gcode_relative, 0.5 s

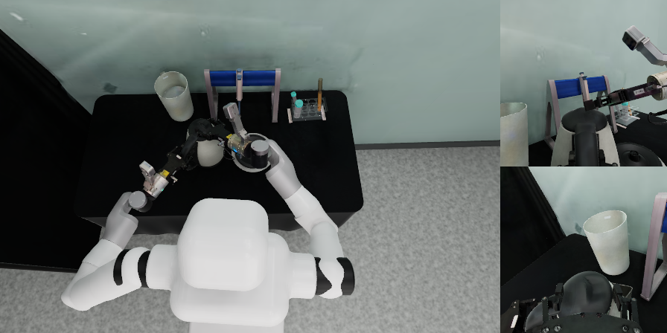R 515 143 234, 55 79 -26, 71 -61 -34, 69. L 437 216 186, 84 -55 2, -55 -84 0, 34. Camera -26 -49 1210, 37 2 -93, 4 -100 -1

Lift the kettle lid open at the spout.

T1 G91 G1 X-0.2 Y-0.4 Z4.4 A-0.1 B-0.2 C0.1 S69.4
T2 G91 G1 X0.0 Y0.0 Z0.0 A0.0 B0.0 C0.0 S0.0
